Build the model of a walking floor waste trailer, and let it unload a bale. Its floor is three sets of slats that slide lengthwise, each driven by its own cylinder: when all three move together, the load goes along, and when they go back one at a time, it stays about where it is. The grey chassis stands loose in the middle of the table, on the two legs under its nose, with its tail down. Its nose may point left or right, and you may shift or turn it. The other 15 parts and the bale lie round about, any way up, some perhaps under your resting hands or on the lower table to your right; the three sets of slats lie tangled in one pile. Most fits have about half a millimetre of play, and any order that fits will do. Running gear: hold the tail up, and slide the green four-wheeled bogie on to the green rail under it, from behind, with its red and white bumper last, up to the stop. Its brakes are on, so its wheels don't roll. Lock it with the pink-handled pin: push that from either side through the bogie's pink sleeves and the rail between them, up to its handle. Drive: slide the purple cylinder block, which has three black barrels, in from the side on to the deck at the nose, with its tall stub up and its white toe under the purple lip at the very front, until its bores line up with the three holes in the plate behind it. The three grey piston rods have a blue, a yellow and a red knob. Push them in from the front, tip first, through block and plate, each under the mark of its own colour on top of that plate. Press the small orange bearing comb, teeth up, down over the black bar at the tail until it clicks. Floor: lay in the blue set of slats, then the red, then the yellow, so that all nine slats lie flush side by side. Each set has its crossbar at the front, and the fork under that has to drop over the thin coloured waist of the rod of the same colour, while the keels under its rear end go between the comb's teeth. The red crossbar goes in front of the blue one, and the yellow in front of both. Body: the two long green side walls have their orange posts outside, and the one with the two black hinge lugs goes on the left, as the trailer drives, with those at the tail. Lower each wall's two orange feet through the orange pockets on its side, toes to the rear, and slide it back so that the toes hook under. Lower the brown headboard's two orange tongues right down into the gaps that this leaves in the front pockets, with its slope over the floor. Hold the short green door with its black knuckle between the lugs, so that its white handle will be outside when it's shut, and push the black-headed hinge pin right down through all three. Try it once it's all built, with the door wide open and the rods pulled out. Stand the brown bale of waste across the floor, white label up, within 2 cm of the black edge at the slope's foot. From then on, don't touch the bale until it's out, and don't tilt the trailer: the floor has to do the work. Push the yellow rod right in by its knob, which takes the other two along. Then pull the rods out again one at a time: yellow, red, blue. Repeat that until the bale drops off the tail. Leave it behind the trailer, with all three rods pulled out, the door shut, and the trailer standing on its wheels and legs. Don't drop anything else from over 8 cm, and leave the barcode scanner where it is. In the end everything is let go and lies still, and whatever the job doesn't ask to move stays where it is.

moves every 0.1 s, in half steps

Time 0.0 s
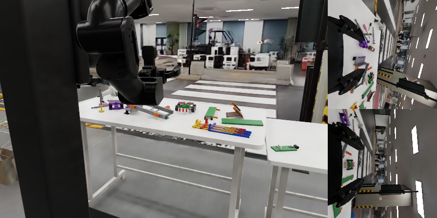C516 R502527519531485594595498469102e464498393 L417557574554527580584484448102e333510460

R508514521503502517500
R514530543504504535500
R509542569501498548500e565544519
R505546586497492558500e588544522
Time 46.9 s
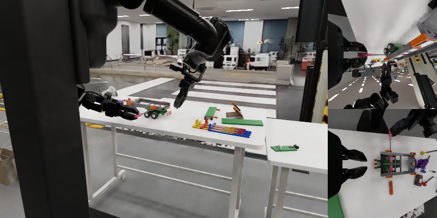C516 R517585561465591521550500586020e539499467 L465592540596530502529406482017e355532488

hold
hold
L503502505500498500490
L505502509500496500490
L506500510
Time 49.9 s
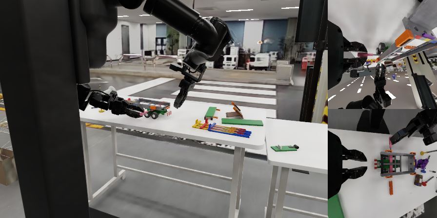C516 R517585561465591521550500586020e539499467 L471592551595530504530406483017e352532505

L507500512
L506500510
L507500512
L508500514
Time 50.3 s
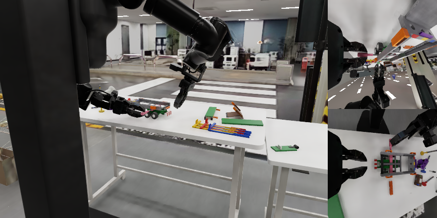C516 R517585561465591521550500586020e539499467 L473592554595530504530406483017e354532507

L506500510e500498519
L506500510e498498520
L506502510
L506500510
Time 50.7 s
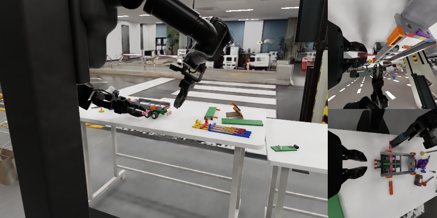C516 R517585561465591521550500586020e539499467 L474592556595530504530406483017e354532511

L506500510
L507500512
L506500510
L506500510
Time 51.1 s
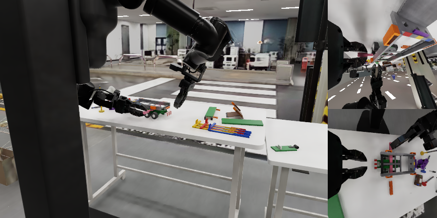C516 R517585561465591521550500586020e539499467 L475592558595530504530406483017e356532512

L506500510
L505500509e499496517
L505500509e497496518
L505502509
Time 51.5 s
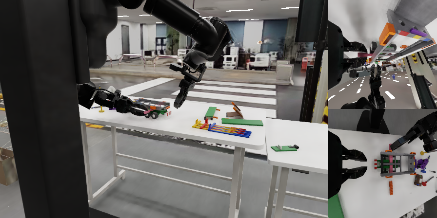C516 R517585561465591521550500586020e539499467 L476592559595530504530406483017e356532515

L505500509
L505500509
L504500507
L502500503
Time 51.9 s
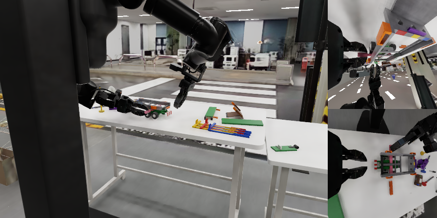C516 R517585561465591521550500586020e539499467 L477592560595530504530406483017e357531516

hold
hold
L501500502500500500521
L501500502500500500521
L501500502500500500519
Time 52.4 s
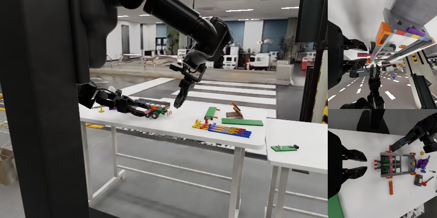C516 R517585561465591521550500586020e539499467 L477592561595530504530406483029e357531516

L500500500500500500508
hold
hold
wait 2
L474484499
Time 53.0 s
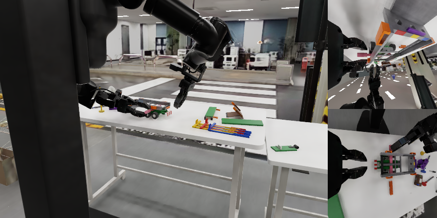C516 R517585561465591521550500586020e539499467 L476591561595530504530406483036e356531516

L450468498
L436452506514508503500
L442442509525516503500
L461446512541528506500
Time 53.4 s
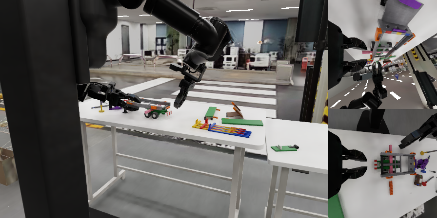C516 R517585561465591521550500586020e539499467 L465583562595532500531410469036e344527518

L473460502549538508500
L482466501552542509500
L482472501550544510500
L484476500549546508500
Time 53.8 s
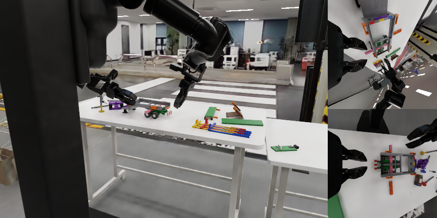C516 R517585561465591521550500586020e539499467 L459578563590542486521430431036e338520529

L483478503547546509500
L481482504547546512500
L480482505547548512500
L478486506545550513500
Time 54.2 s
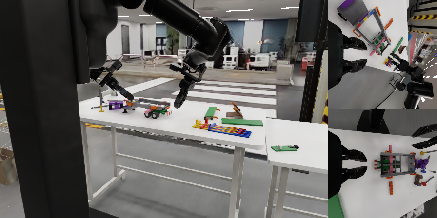C516 R517585561465591521550500586020e539499467 L455575565579556474499459409036e337512541

L477488509544550515500
L477490512544548518505
L475492513542548519505
L472494515541548522505
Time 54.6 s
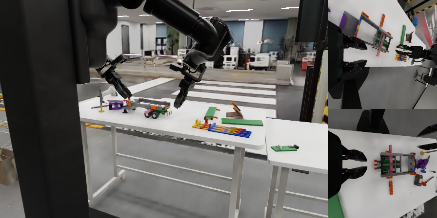C516 R517585561465591521550500586020e539499467 L449574568560575470470486406040e339504551

L471496517541546522500
L470498520542546524500
L469500523541546526500
L470502527541544529500
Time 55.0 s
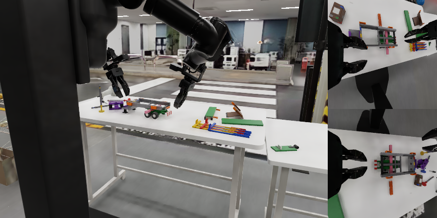C516 R517585561465591521550500586020e539499467 L442574575536591481442506419042e343497558

L470504527542542531500
L469508530543540533500
L468510533543538533500
L468512536546534533500e535488519
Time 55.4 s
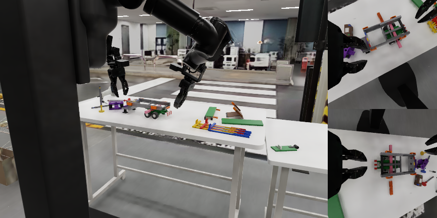C516 R517585561465591521550500586020e539499467 L436575583511599506420513441042e349492564

L468516536547532535500e538494517
L471522534545530536500
L469524542548526537500
L467528546549522536500
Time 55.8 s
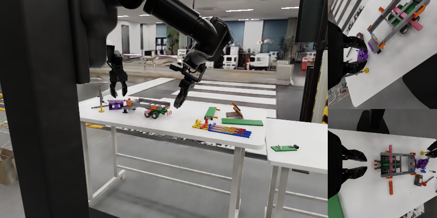C516 R517585561465591521550500586020e539499467 L431578593492591541408509463042e359492567

L467534543550522533500
L471540541545516529500
L470544539539512526500
L476544533521506515500
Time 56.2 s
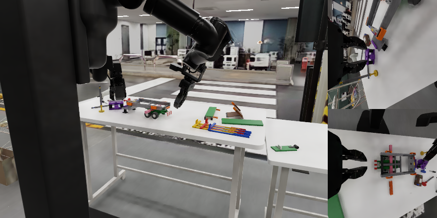C516 R517585561465591521550500586020e539499467 L427585601484573567403502475042e369496566

L474548527507500508500
L485526518
L492512502
hold
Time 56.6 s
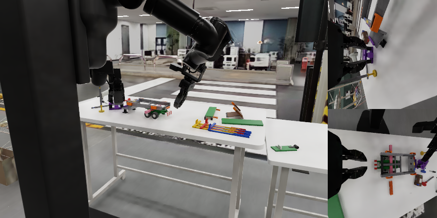C516 R517585561465591521550500586020e539499467 L425590604483571568403500475042e370498565

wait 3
L497518507
L495534515
L491540520
L490538522
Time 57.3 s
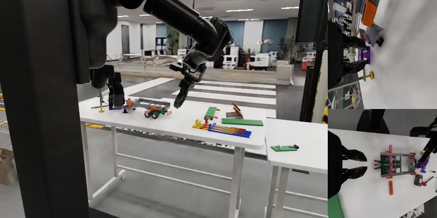C516 R517585561465591521550500586020e539499467 L424596607483571568403501475042e371501563

L492528519
L496518512
L499508505500500500460
L498502501500500500460
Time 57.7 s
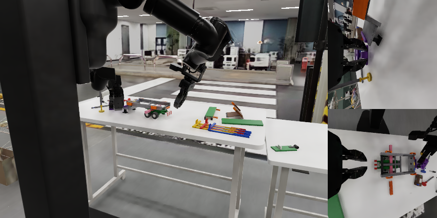C516 R517585561465591521550500586020e539499467 L423599609483571568403501475030e371502562

L499500498498500501466
L499500498498500501474
L499500498500500500474
L497500499500500500474
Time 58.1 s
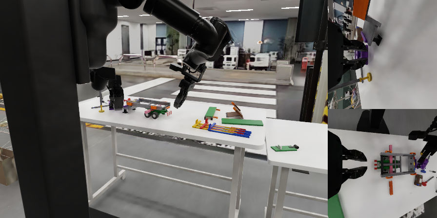C516 R517585561465591521550500586020e539499467 L423599609483571568403500475026e371502562

L497494499
L500488500
L501470502
L503454505
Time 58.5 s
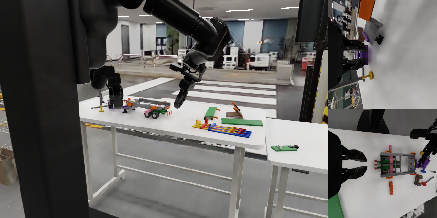C516 R517585561465591521550500586020e539499467 L423596608482572567403500475026e370500563

L503446505
L505446504
L504466502
L504486502
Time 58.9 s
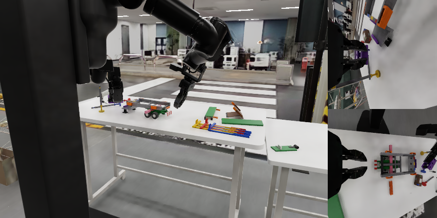C516 R517585561465591521550500586020e539499467 L423588609482572568403500475026e367496566

hold
L502498503
L502496503
L502496503
L502498503
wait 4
L504482491491496493490
L505464481486492488490
L510462473471484475490
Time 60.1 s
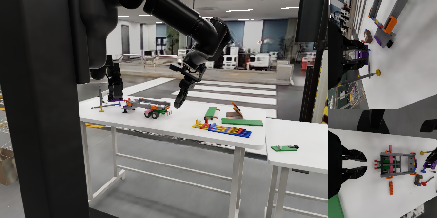C516 R517585561465591521550500586020e539499467 L423584606484578561405504470026e363493567

L511474463459480466490
L513476464456476461490
L515480463454476462490
L514484461454476462490
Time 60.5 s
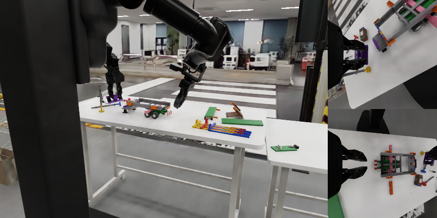C516 R517585561465591521550500586020e539499467 L425581598498595530414514451026e350489566

L513484464456474461490
L513486464456474461490
L513490464454476462490
L512492469454474462490
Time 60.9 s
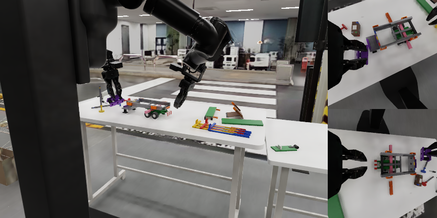C516 R517585561465591521550500586020e539499467 L428579590523597499428516432026e339489561

L509496472454474462490
L510502473455474464490
L510506473456474466490
L513510478462478471490
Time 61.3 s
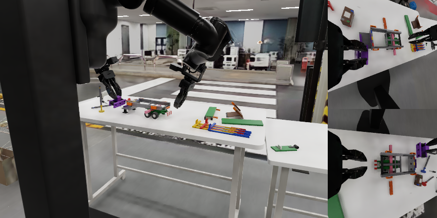C516 R517585561465591521550500586020e539499467 L431579584549584476445508417026e334492557

L513516483466480474490e500538477
L521524488478486483490e514540485
L522534489486492492490
L519518493495498496490
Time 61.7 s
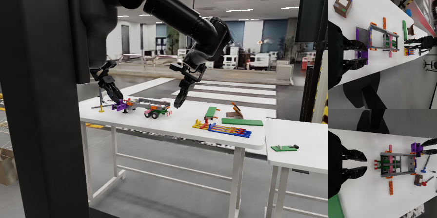C516 R517585561465591521550500586020e539499467 L435583581559575469452501412026e336498554

L508504498
hold
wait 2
L503500501498500497490
L505502501
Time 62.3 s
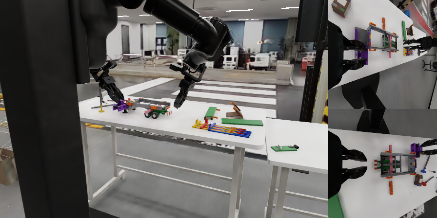C516 R517585561465591521550500586020e539499467 L436584582560574469452502412026e337498554

L504506500495500496490
L506506499495500496490
L504506502497500495490
L505504501
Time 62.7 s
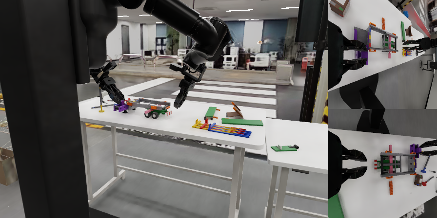C516 R517585561465591521550500586020e539499467 L437585583562572468452502412026e338500554

L505504501
L507502503
L508500505
L507500508
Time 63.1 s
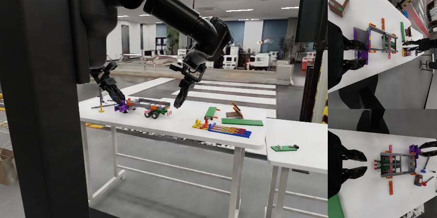C516 R517585561465591521550500586020e539499467 L438585583562571467452502412026e340501555

L505500509
L505500509
L505500509
L506500510
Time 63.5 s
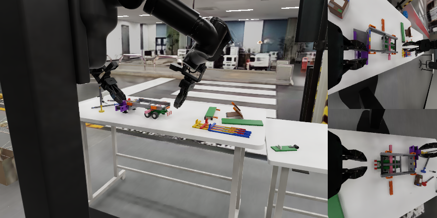C516 R517585561465591521550500586020e539499467 L439585585562571467452501412026e341501555

L507500512
L507500512
L507500512
L505500513
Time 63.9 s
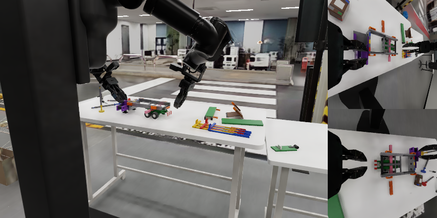C516 R517585561465591521550500586020e539499467 L440585587562571467452501412026e343501556

L503500510
L502500503
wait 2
L502500503
L504500507
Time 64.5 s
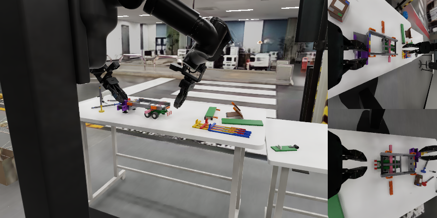C516 R517585561465591521550500586020e539499467 L441585588562571467452501412026e345502556

L505500509
L505500509
L503500505499500498514
hold
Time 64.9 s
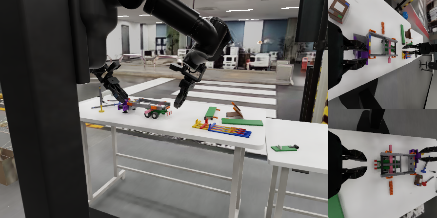C516 R517585561465591521550500586020e539499467 L441585590563571467452502412030e346502557

hold
L500502496498500501495
L500502496498500501491
L501502497498500501492
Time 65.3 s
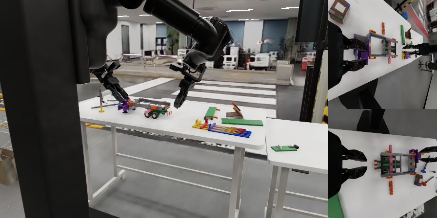C516 R517585561465591521550500586020e539499467 L441585590563571467452501412031e346502557

hold
hold
hold
hold
L501500506
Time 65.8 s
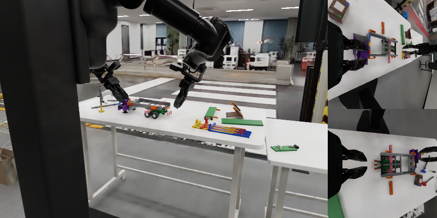C516 R517585561465591521550500586020e539499467 L441585590562571467452501412029e347502557

L504500511
L506498510
L507498512
L508500514
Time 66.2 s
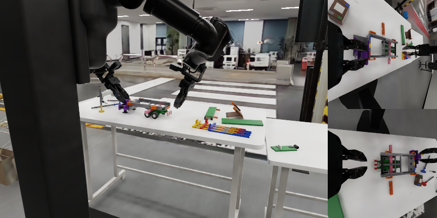C516 R517585561465591521550500586020e539499467 L442585592562571466452500412029e349502558

L507500512
L505500513
L507500515
L505498513
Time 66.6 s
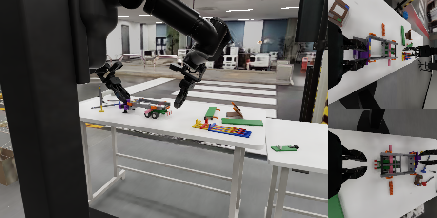C516 R517585561465591521550500586020e539499467 L444585593562571466452500412029e351503558

L505498513
L507498515
L508498514
L507498515
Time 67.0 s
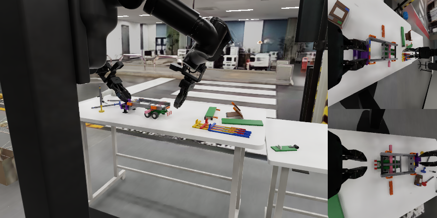C516 R517585561465591521550500586020e539499467 L445585595562571466452500412029e354503559

L507500515
L505500513
L505500513
L507498515
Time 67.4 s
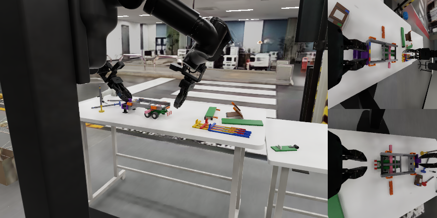C516 R517585561465591521550500586020e539499467 L446585597562571466452500412029e356503560

L508498514
L507498515
L507498515
L505498513
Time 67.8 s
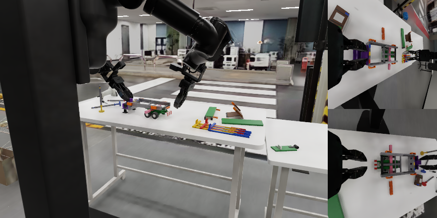C516 R517585561465591521550500586020e539499467 L447585600562571466452500412029e359503560

L505500509
L504500507
L504500507
L502498508
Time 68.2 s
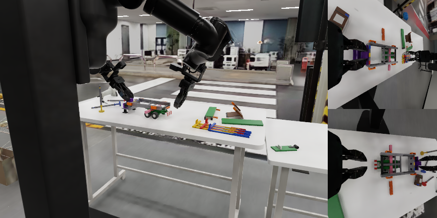C516 R517585561465591521550500586020e539499467 L448585601562571466452500412029e361503561

L503498505
L502498503
hold
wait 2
L501498502502500499518
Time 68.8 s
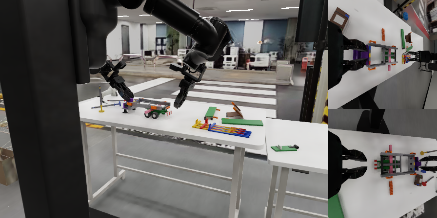C516 R517585561465591521550500586020e539499467 L448585601562571467452501412030e361503561

L501500502502500499518
L500500500500500500514
L500500500500500500505
L500502500
